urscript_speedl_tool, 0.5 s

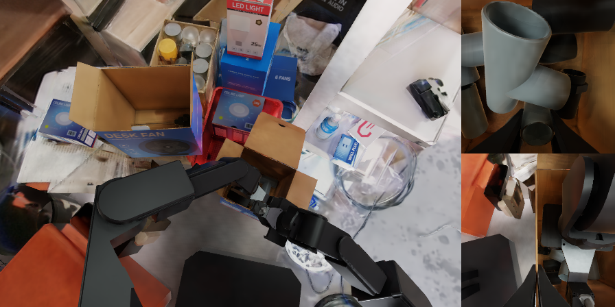R 70 670 28, -58 77 25, 42 2 91, 2. L 36 802 102, -2 100 -6, -48 -6 -87, 26. Camera 976, 0 96 28, 100 0 0

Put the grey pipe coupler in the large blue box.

speedl(in_tool([0.000, 0.000, 0.000, 0.00, 0.00, 0.00]), a=5) # right
rq_move(255) # right
speedl(in_tool([-0.002, -0.003, -0.009, 0.00, 0.00, 0.00]), a=5) # left
rq_move(255) # left
